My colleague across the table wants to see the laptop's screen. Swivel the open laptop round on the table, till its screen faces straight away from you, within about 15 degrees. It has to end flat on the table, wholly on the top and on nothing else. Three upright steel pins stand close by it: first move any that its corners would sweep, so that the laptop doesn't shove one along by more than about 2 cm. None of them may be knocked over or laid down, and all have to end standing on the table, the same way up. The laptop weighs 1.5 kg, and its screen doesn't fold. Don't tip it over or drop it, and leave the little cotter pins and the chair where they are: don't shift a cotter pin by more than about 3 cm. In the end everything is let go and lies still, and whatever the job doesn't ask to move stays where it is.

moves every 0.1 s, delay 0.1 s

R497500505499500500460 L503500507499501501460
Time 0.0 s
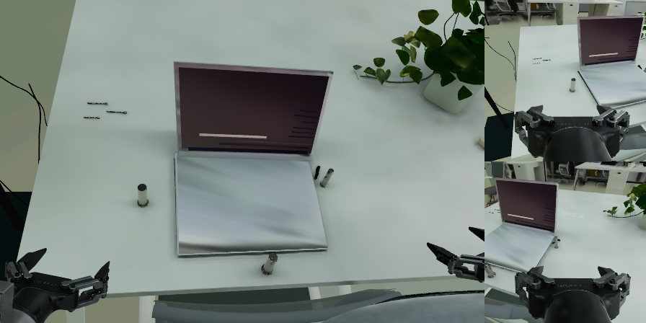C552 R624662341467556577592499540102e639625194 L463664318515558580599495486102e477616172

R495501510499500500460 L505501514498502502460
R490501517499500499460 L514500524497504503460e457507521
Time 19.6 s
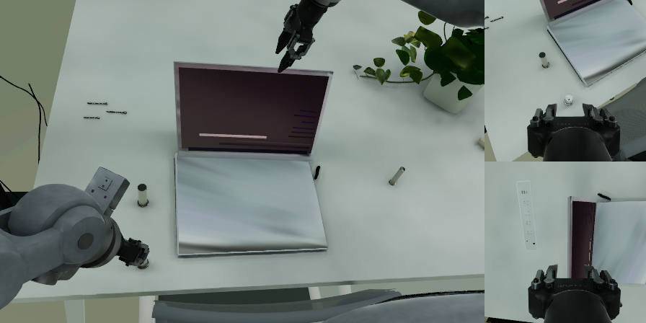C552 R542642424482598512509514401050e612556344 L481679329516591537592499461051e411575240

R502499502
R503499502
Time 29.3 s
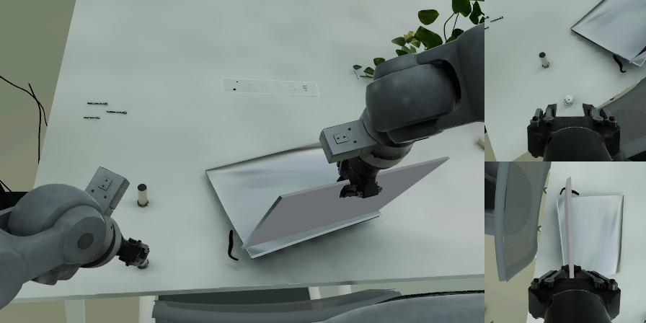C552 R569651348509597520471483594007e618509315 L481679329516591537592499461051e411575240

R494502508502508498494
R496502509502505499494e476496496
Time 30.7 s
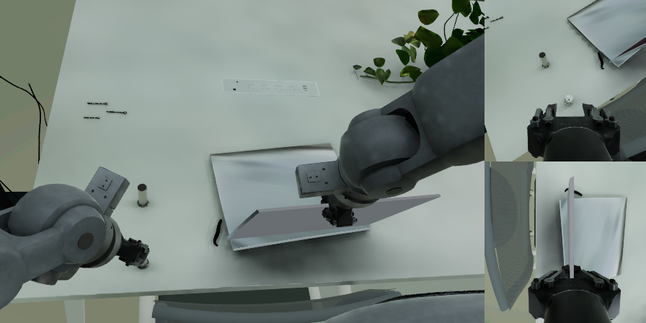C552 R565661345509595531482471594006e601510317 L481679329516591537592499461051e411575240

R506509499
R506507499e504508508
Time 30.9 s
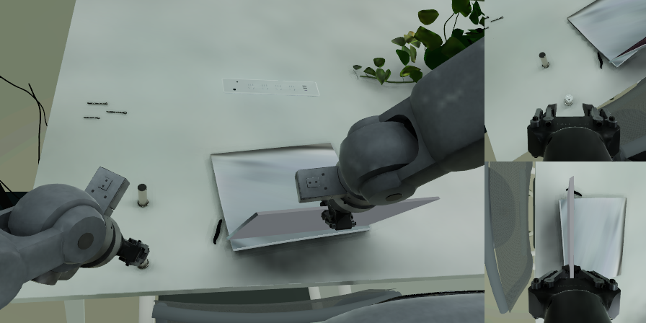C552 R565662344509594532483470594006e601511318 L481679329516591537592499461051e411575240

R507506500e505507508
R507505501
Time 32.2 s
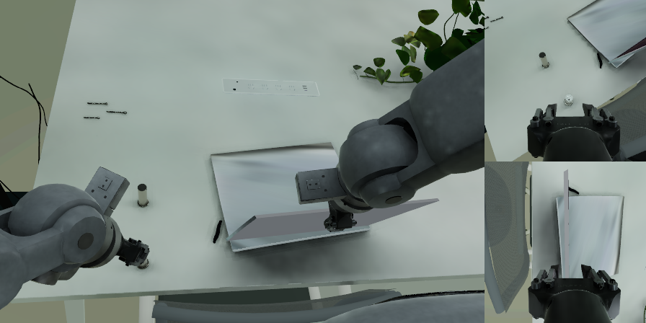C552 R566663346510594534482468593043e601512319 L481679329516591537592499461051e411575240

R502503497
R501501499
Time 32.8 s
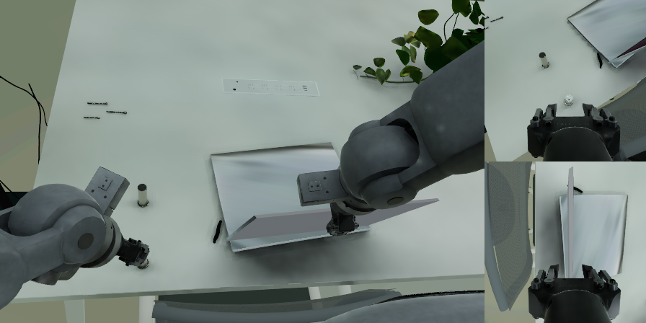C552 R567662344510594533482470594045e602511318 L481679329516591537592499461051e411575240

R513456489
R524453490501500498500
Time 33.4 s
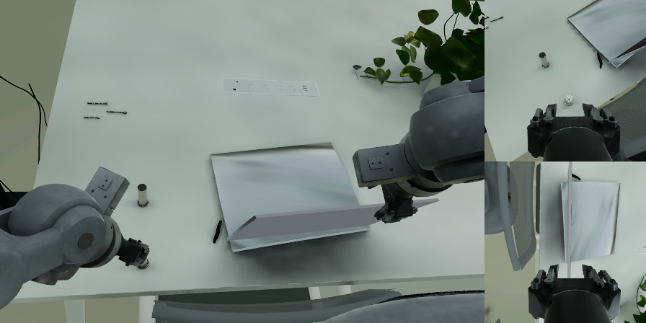C552 R581640340514593533481470593045e618495294 L481679329516591537592499461051e411575240

R520490499e499489471
R518494500e491490474
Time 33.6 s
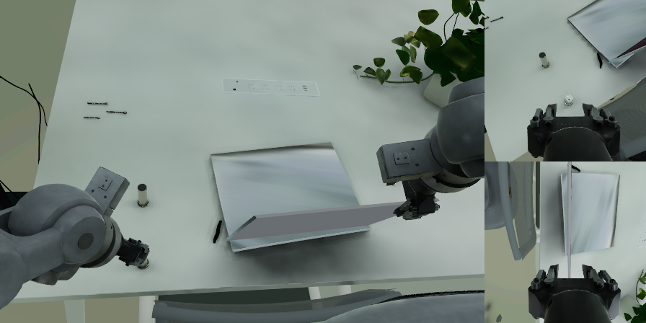C552 R587637340514593533482469593045e621494288 L481679329516591537592499461051e411575240

R524494503
R524494502500501499500
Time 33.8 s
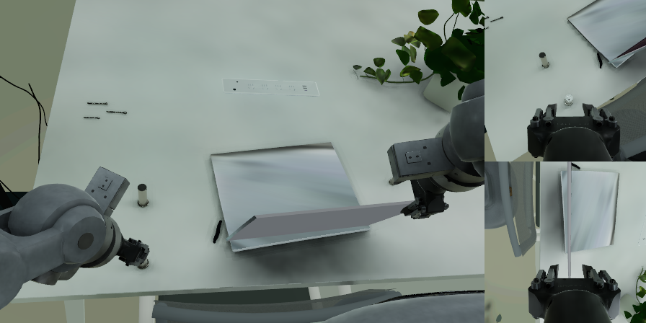C552 R591636340515593534481469593045e620492283 L481679329516591537592499461051e411575240

R518496501e502497486
R514497501e498497488
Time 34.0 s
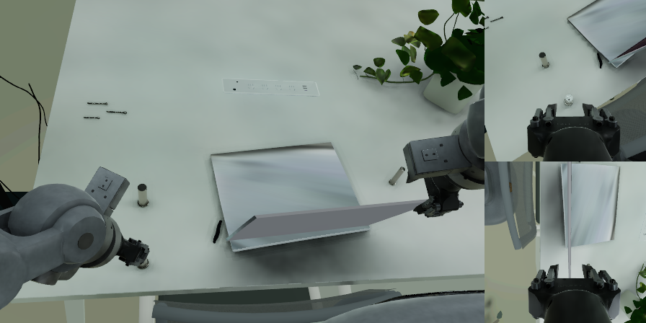C552 R595635341515593533482469593045e622491281 L481679329516591537592499461051e411575240

R512497501501500498500
R510498501
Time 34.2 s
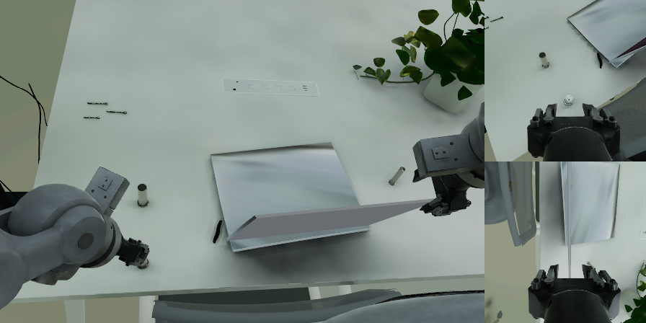C552 R598635341516593534482469593045e622491278 L481679329516591537592499461051e411575240

R508499501
R507499500
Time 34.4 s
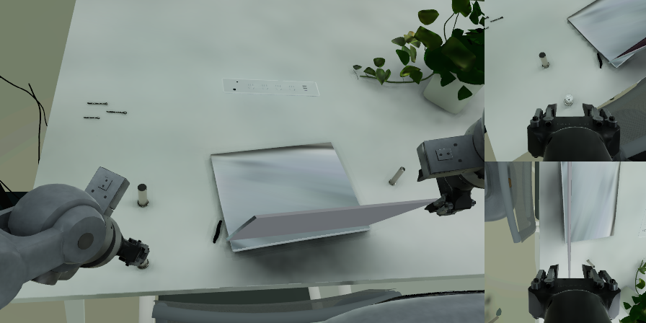C552 R600634342517592534481469593045e622491278 L481679329516591537592499461051e411575240

R507499500
R507500501
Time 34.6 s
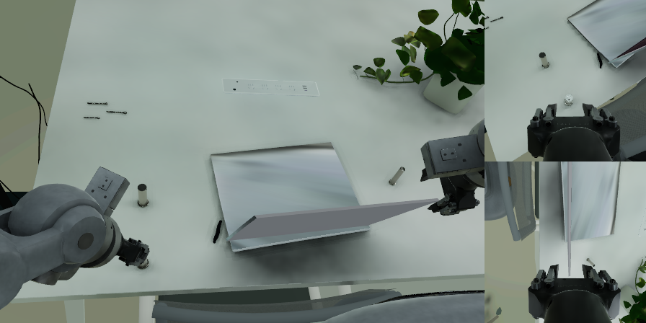C552 R601634342517592534481469593045e623491277 L481679329516591537592499461051e411575240

R506500501
R503500500
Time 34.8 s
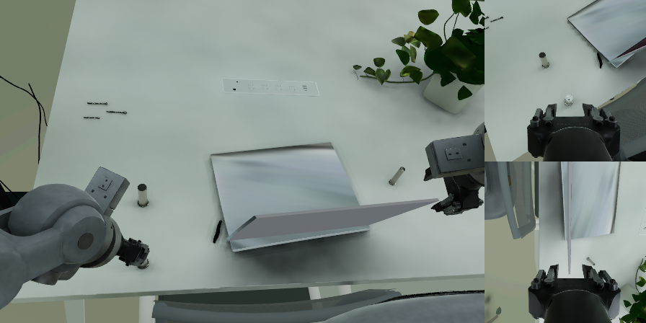C552 R602634342517592534481469593045e623491277 L481679329516591537592499461051e411575240

hold
hold
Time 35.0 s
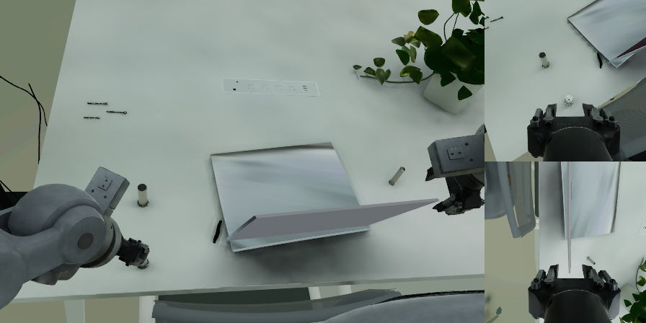C552 R603634342517592534481469593045e624491277 L481679329516591537592499461051e411575240

hold
hold
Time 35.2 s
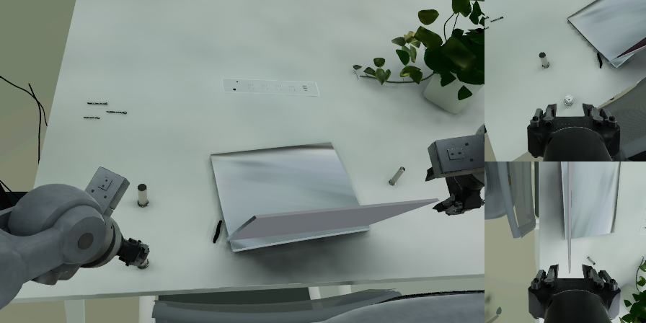C552 R603634342517592534481469593045e624491277 L481679329516591537592499461051e411575240

hold
hold
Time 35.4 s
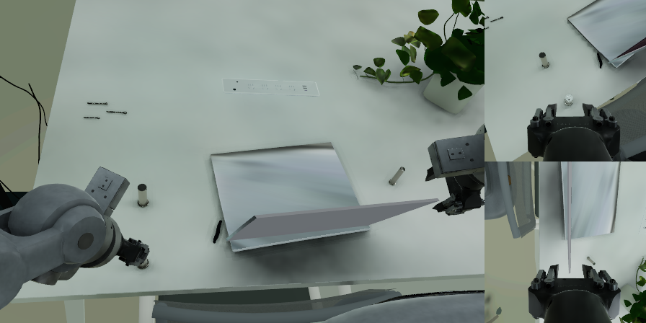C552 R603634342517592534481469593045e624491276 L481679329516591537592499461051e411575240

hold
hold
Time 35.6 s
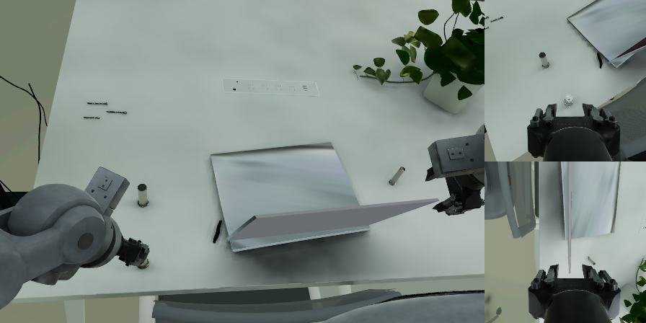C552 R603634342517592534481469593045e624491276 L481679329516591537592499461051e411575240

hold
hold
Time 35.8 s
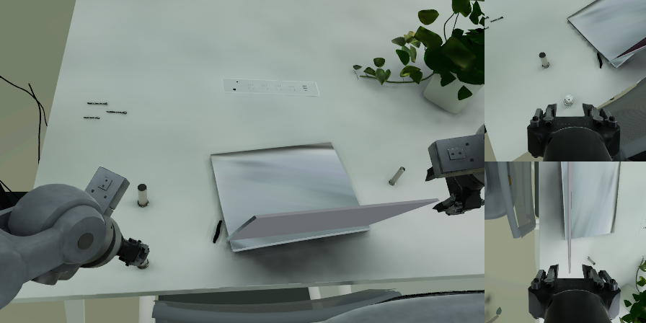C552 R603634342517592534481469593045e624491276 L481679329516591537592499461051e411575240

hold
hold
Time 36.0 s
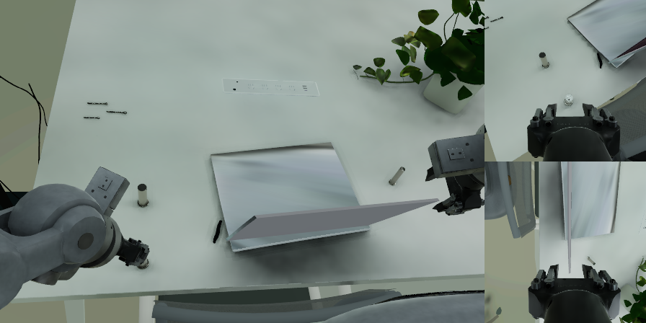C552 R603634342517592534481469593045e624491276 L481679329516591537592499461051e411575240

hold
hold
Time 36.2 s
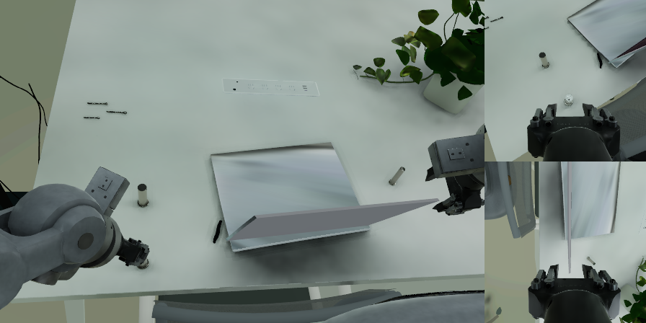C552 R603634342517592534481469593045e624491276 L481679329516591537592499461051e411575240

done
